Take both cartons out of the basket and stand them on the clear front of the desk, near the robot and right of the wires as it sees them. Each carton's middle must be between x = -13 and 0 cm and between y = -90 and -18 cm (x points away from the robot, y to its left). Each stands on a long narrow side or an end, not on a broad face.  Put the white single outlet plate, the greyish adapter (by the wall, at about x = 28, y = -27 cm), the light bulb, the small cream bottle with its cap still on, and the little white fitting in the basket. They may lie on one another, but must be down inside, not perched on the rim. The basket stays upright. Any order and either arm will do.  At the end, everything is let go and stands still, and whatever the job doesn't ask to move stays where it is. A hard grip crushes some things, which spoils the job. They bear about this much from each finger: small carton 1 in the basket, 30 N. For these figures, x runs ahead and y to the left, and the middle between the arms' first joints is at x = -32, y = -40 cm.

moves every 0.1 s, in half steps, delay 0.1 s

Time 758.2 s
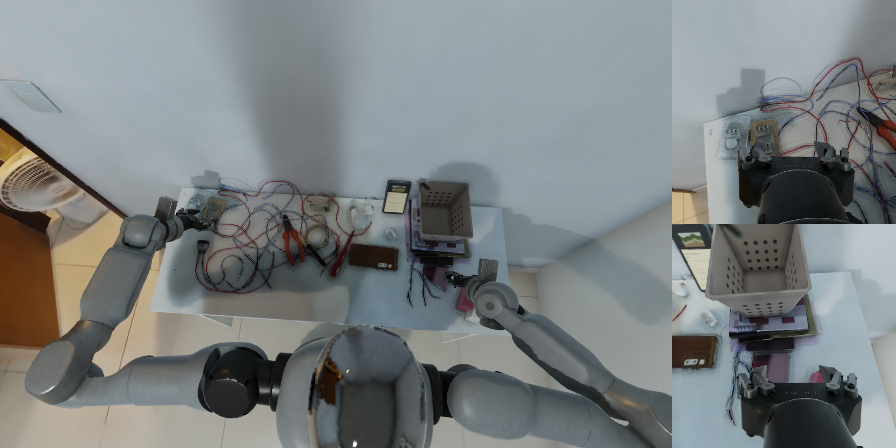C569 R599783323506589545599501487078e651690223 L396783374522583550591500460067e370695250

Re501492504 L407542573479500511490
Re502492506 L408544567479500511500e552428664
L415544556483498511500e559450645
L417536549487498513500
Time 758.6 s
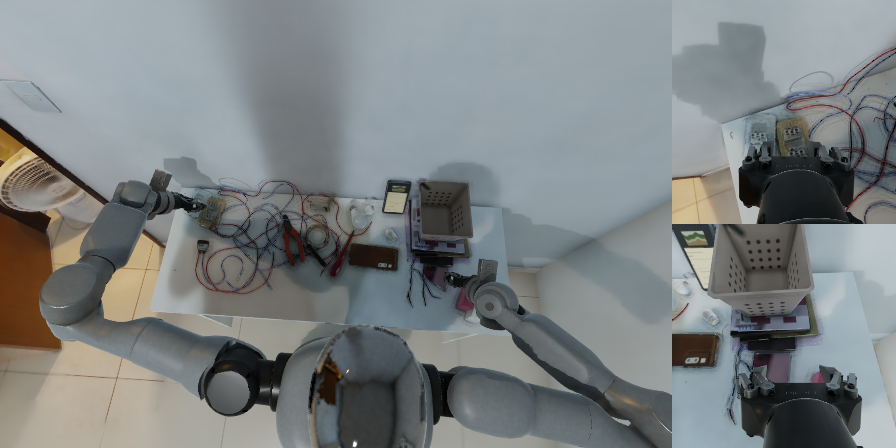C569 R599783323505589545599501488078e651689223 L383791389519591537591498457052e376680281

L438538529491498508500
L455530522496498505500
L472516511
L488502508
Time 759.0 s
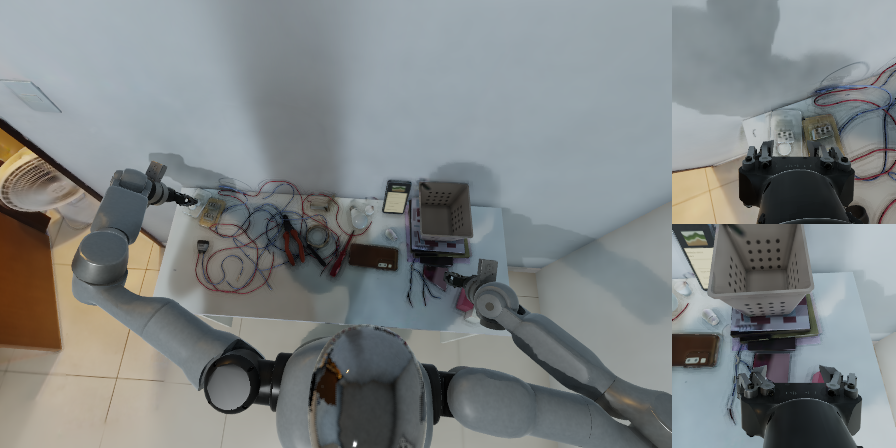C569 R599783323505589545599501487078e651689223 L373798394515594532591500458052e384680297

L499498506
hold
hold
hold
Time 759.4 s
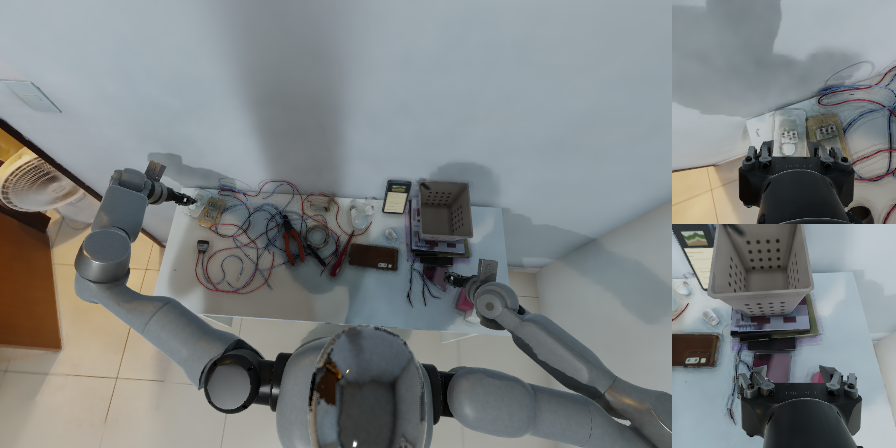C569 R599783323505589545599501487078e651689223 L372798395514594532591500459052e384680298

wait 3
L500510500
L501520502500504500500
L501532502
L500534507
L500532507
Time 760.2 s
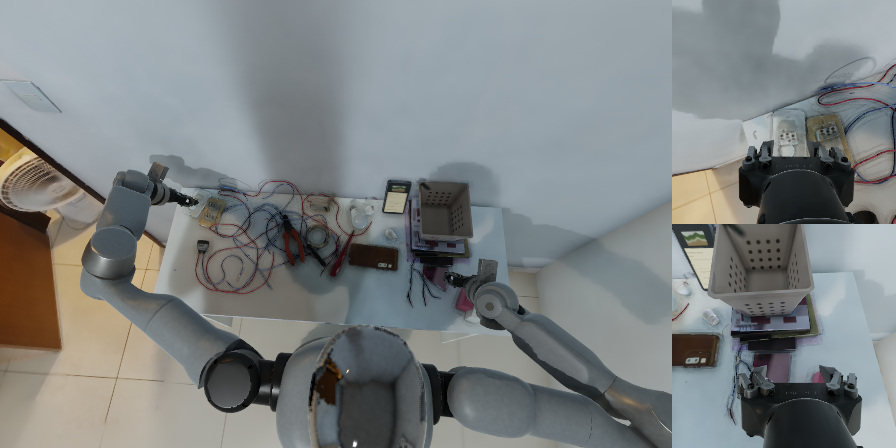C569 R599783323505589545599501487078e651689223 L373803396515594532590500457052e386683300

L499526510
L499520506
L498514504
L497506502501502502462e509498511
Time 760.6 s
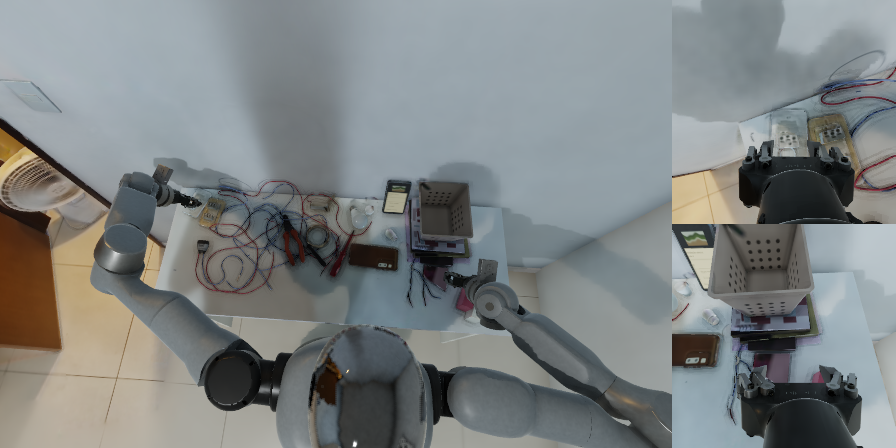C569 R599783323505589545599501487078e651689223 L373808397515594532590500457052e388686303

L499500503501502502462e508494509
L496500498498500501472
L498502497498500501485
L498502497498500501485
